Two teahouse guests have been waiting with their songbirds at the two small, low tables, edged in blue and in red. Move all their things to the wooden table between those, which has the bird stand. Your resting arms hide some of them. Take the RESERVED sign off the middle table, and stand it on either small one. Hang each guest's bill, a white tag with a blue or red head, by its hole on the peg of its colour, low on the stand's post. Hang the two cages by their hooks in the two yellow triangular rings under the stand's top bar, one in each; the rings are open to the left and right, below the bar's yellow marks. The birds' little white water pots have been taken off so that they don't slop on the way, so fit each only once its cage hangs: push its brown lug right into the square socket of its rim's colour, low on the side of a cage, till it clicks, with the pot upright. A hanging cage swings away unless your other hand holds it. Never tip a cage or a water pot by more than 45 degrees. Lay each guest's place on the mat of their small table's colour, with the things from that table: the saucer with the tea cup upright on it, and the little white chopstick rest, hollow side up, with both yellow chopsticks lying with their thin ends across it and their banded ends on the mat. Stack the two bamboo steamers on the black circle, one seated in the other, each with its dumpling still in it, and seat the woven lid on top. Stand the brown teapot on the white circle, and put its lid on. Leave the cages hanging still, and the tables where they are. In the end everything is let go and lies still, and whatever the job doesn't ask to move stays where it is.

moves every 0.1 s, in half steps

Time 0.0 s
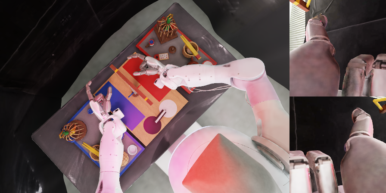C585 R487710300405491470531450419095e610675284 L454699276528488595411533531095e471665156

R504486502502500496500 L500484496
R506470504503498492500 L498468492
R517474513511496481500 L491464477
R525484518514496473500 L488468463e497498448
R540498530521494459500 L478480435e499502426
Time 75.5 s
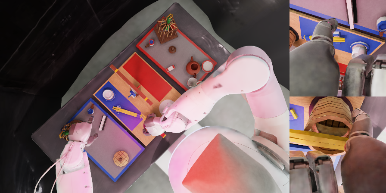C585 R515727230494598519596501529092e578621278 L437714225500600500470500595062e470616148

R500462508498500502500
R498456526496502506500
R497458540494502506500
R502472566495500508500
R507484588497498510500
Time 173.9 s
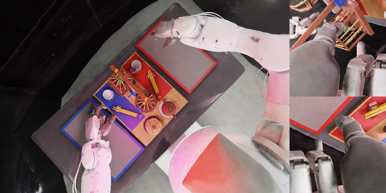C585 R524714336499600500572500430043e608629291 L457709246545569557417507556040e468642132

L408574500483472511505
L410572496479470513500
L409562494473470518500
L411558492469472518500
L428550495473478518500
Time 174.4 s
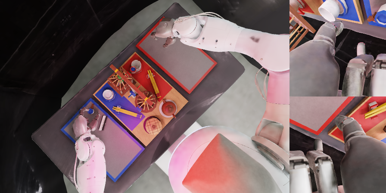C585 R524714336499600500572500430043e608629291 L432726244518586548405504530043e466645143

L446552495475482516500
L470546500485488509500
L488540503492496504500
L496524500
L500506502
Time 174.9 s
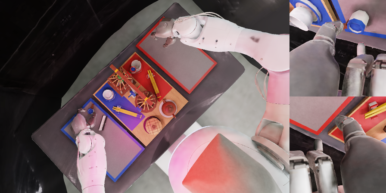C585 R524714336499600500572500430043e608629291 L426735243509591539403500523043e467648151

hold
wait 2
L502514502
L502530504
L502532504
L500528504
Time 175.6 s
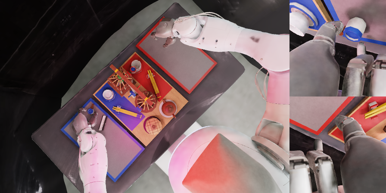C585 R524714336499600500572500430043e608629291 L426740244509591539403500523043e467651153

L500524504
L502522504
L500512502
L502504500
L500500500500502500486
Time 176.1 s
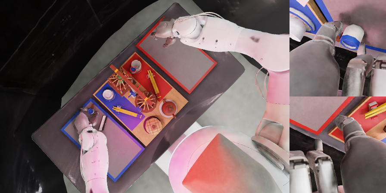C585 R524714336499600500572500430043e608629291 L426744245509591539403500523041e468653155

L500500500500502500486
L500500500500500500480
L502500500500500500488
L502500498500500500493
L500500498500500500493
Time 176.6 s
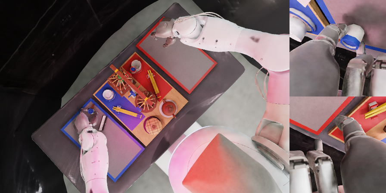C585 R524714336499600500572500430043e608629291 L426744245510591540403500524028e468653155

L498500500500500500493
hold
hold
hold
R499502486493502508500 L504482498500500500476
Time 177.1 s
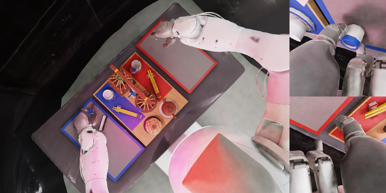C585 R524714336498600499572501430043e610630291 L427743245510591540403500524028e468652154

R498504472487504515500 L508464498
R499508452477508523500 L518454493500506502490
R498510434470510532500 L535452490500514500490
R499512422466512536489 L557456482500518500490
R497514414464512538489 L577460477500522500490
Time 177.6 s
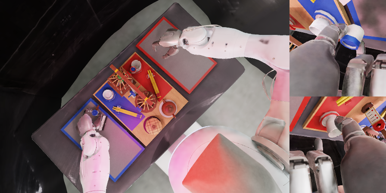C585 R523717319470592476566501425037e621635291 L438732242515591538406501535028e466645145

R498514410464512536483 L586466473500524500490
R498514408464512536489 L589468474502524500490
R496514408466512536485 L589468474502522500490
R498516408466512536490 L589468474500522500490
R498516410464512536486 L589468474500524500490
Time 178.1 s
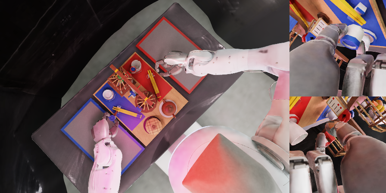C585 R521720294438564454557497418005e630647290 L463723236523591534417501555028e467639133

R496516410462512536491 L589468476502526500490
R491518416466510534500 L581474487502522500490
R487522425472510530500 L576480497500518500490
R485520445483506517500 L555488511500512500490
R484518461491502509500 L535494518
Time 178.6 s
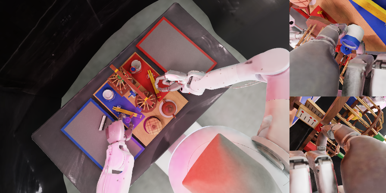C585 R518724276422534448552490415000e628660289 L481718235529591531427500568028e468637130

R489508481e496526494 L519496513
R498504494e506514496 L506498504
hold
hold
hold
R494502492 L502500506
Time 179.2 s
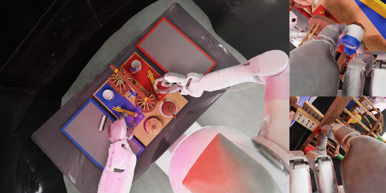C585 R517725274421532448552490415000e627663288 L483718236529591531427500568028e468637131

R485502487 L507500512
R483500485 L511500511
R485500485 L511500511502500502490
R491500491e506514494 L509500509
R496500496e512514493 L509500509
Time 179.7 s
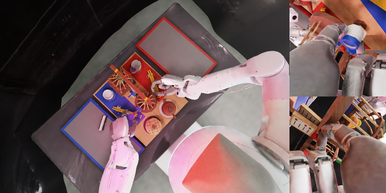C585 R514725271421532448552490415000e626665288 L485718239528591532427499568028e467637134

L509500509
L509500509
L506500506
hold
hold
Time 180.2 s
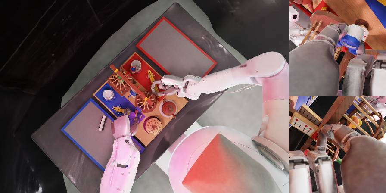C585 R514725271421532448552490415000e626666287 L487718240528591532427499568028e467637136

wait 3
L504500504
L506500508
L509500509
L509500509
L511500509
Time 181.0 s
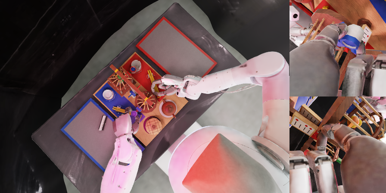C585 R514725271421532448552490415000e626666287 L488718242528591532427499568028e467638138

L508500507
L506500506
L504500502e499492508
L504498502
L504498502
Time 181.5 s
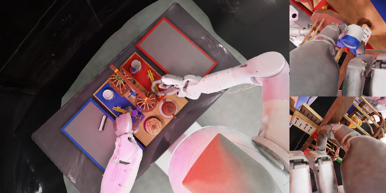C585 R514725272421532448551490415000e626666287 L489718243528591531426499567028e466637140

L504498502
L504498502
L504498502
L504498502
L500498498
L498498494
L498498496500500500505
hold
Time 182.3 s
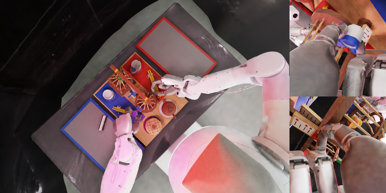C585 R514725271421532448552490415000e626666287 L489718242528591532427499568028e466637139

L500500500500500500514
L500500500500500500505
L500500500500500500513
L500498500500500500513e500488506
L500498500500500500507e500488506
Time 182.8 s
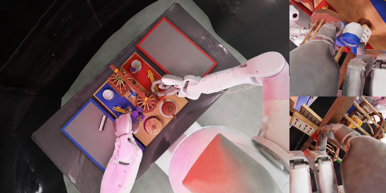C585 R514725271421532448552490415000e626666287 L488718242528591532426499568040e466636140

hold
hold
hold
R511494513 L487492487
R522488527502500498500 L474484474
R533482550506500496500 L449470459
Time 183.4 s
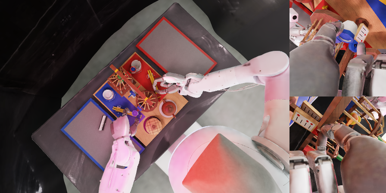C585 R517724275422534448552490415000e630663287 L485715238528591531427499568041e468634134

R540480568508498494500 L433458448
R538480588511496489514 L418446445
R534480600515494487508 L412438443
R533480604515494487518e526478496 L408436444
R533482604515494487514e518486497 L410436445
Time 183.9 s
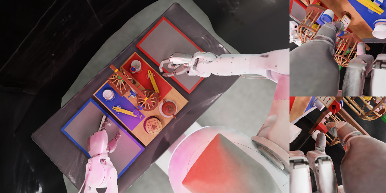C585 R527719299429548449556494417015e637655287 L463700224528591531427500568041e475634113

R530484602515496487524 L419442449500500500505
R528482602515496487518 L425448455500500500505
R526484591513494489519 L446462467
R523484579513494489512 L462474476
R515488555511496491506 L481486487
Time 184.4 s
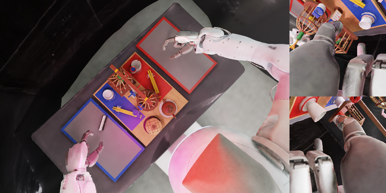C585 R534715323438562453559498420044e636652288 L448690214529591531427500568045e479635106

R510492537508498496500 L496496496
R505496518
R500498504
hold
hold
